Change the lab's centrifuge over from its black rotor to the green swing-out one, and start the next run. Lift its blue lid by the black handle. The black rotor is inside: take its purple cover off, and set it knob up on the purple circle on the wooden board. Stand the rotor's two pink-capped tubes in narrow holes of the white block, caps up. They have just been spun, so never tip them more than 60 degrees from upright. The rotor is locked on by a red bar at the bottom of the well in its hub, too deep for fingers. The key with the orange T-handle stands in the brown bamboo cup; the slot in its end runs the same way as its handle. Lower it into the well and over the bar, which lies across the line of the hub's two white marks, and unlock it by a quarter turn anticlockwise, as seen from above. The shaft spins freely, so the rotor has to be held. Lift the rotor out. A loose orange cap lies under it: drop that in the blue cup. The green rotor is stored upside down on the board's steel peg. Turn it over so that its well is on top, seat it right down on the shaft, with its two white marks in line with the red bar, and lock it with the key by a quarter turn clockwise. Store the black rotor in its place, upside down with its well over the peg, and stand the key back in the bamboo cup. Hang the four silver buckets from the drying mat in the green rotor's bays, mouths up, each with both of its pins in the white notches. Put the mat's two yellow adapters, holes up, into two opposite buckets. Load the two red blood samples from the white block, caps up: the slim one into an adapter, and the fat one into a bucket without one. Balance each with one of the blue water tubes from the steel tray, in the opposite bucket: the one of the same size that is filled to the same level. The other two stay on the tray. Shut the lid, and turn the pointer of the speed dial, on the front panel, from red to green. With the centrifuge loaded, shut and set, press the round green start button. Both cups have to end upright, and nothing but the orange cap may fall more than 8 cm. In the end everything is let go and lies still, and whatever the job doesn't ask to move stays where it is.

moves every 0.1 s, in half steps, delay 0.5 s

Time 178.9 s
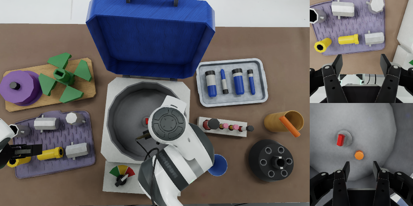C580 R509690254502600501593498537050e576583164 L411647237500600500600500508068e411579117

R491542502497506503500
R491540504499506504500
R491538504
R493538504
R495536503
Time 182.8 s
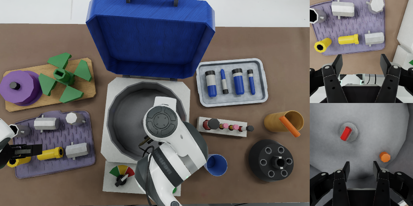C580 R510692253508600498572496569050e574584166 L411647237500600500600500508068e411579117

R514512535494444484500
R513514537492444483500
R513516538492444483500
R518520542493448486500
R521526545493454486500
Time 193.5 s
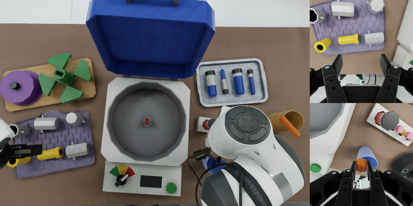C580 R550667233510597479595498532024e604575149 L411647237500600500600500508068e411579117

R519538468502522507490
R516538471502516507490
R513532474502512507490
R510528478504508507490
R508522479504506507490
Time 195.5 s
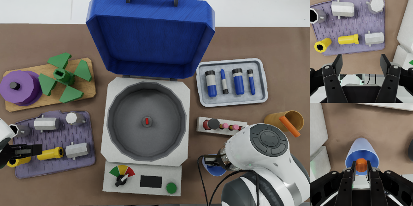C580 R558683223501597475600499500024e613574143 L411647237500600500600500508068e411579117

R500504506
R500504506
R500504506
R500504506
R500504506
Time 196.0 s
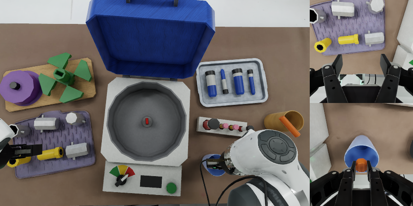C580 R559682221499597476600501500024e615575141 L411647237500600500600500508068e411579117

R500504506
R500504506
R500504506
R500504506
R500502506
R500500506
R498498506
R499496504
R499496502
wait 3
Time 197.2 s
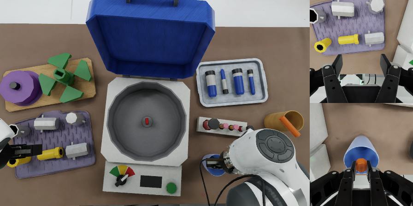C580 R559683222500597475600500501024e615575142 L411647237500600500600500508068e411579117

R501498496
R501498496501500498522
R501498496501500498522
R501498496501500498522
R501498496501500498514
hold
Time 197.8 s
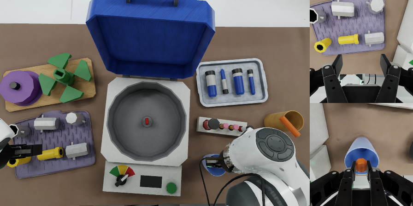C580 R558683223500597476600500501024e614575142 L411647237500600500600500508068e411579117

hold
hold
hold
hold
hold
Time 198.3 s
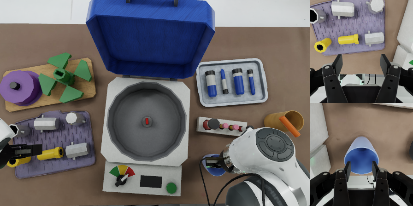C580 R559683222500597475600500501046e614575142 L411647237500600500600500508068e411579117

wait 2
R500490500 L500494508500494500500
R500482500 L500486515500490500500
R503458503 L499478535500482500500
R505438505504500501500 L498472553500474500500
R511418513508500502500 L500478570498470501500
R516406519512498503500 L501490583496468501500
R518412517511498505500 L503502583494472500500
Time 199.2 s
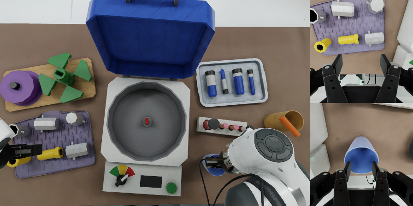C580 R559682222501597475600499501046e615575141 L411647237500600500600500510068e411579118

R525414523511498505500 L500512587494472500506
R530420529513498505500 L497518590494472500506
R535426534514498504500 L493518589496474501506
R539428541514496504500 L493522591497474503500
R541430548512494503500 L490524593497472505500
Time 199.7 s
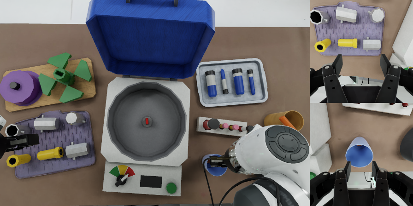C580 R561668226502598480600499503046e617575139 L411643245501600502597499525068e411578123

R541438548511492505500 L491526589498474506500
R546442553511490505500 L492530593498472506500
R549446558511490505500 L491534597498470506500
R541460548507490504500 L490532584498474506500
R541474548507490504500 L493536591497472503500
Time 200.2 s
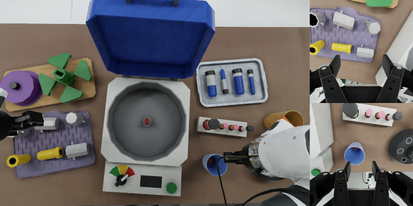C580 R566655233502599488600498502046e620576137 L411646255502600501592498539074e409576134

R542486552508490502500 L491542599497470503500
R543508557508490502500 L490548607499466504500
R540526560510492503500 L493556614499464504500
R527530548508492502500 L495562614499462504500
R514528535504492501500 L497564613497462503500
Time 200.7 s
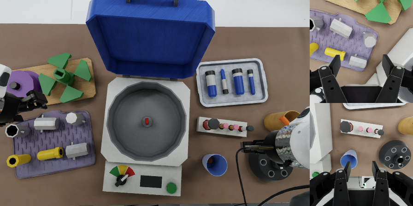C580 R573645242501600495600499504046e621576137 L411650265502600500585498553074e405577146

R505524522502492501500 L498566611497462503500
R500520516500494500500 L500568610499464504500
R500518515502494501500 L503574608499464504500
R500518515502494501500 L504578604499464504500
R503516511 L503562582499472504500
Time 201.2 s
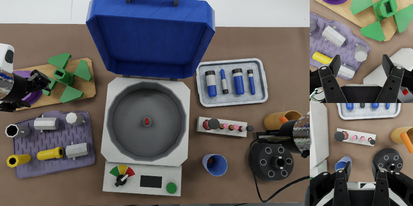C580 R580645249500600500600500506046e621576137 L409657280502600500572499570074e401579160

R502514507 L502562573498476506500
R501508502 L499560566500476506500
L498558562500478506500
L501550552500482506500
R499496498 L500550546500486506500
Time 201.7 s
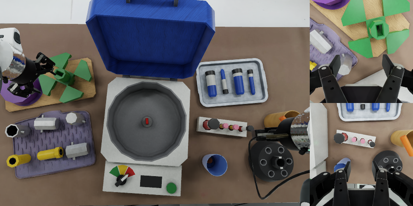C580 R580646251500600500600500508046e620576138 L409667293503600500556499583074e397585174

R499498498 L499548543500488506500
R499498498 L500548539500488506500
R499498498 L501548537500488508500
R499498498 L501546537500490508500
R499498498 L501546535500490508500
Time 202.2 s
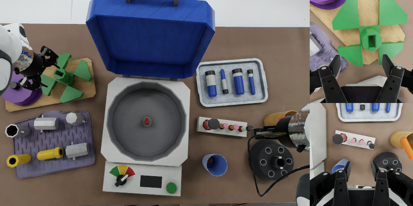C580 R580647252501600500600499509046e620575139 L409674299503600499546499589074e395589181

R499498498 L501546535500490506500
R499498498 L499544535500490506500
R499498498 L500540533500494506500
R499498498 L501534529500494506500
R499498498 L501530527500496508500
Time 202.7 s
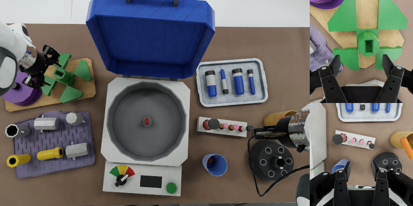C580 R580647252501600500600499509046e620575139 L409677301503600499542499591074e395591184

R499498498 L502528525500496508500
R499498498 L502528525500496508500
R499498498 L500528525500496506500
R499498498 L502526523
R499498498 L502520517
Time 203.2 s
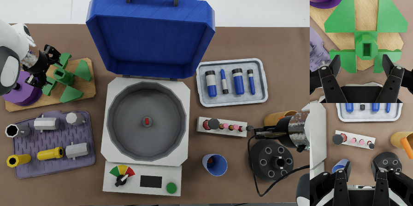C580 R580647252501600500600499509046e620575139 L409679302503600499540499592074e395592185

R499498498 L499510510
R499498498 L497500503
L496494499
L497492495
L500494494
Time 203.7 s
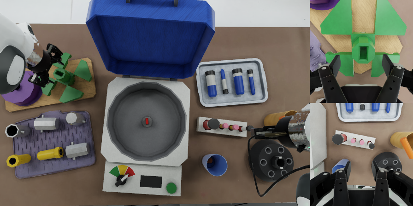C580 R580647251501600500600499509046e620575139 L410683305500600499538500592074e395594187

L500496492
L500496492
L500496492
L500496492
L500496492
